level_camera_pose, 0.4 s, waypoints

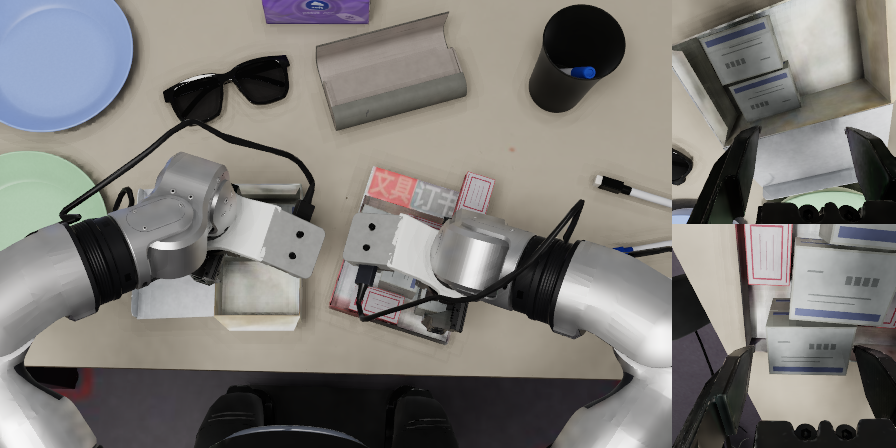R 107 849 144, 0 100 -2, 25 2 97, 67. L -111 822 183, 0 100 -1, -32 -1 -95, 57. Camera 905, 0 97 24, 100 0 0
R527712286500600498525502597067 L472705296500600499468499405057

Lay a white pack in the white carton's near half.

R527714287501600500526500597064
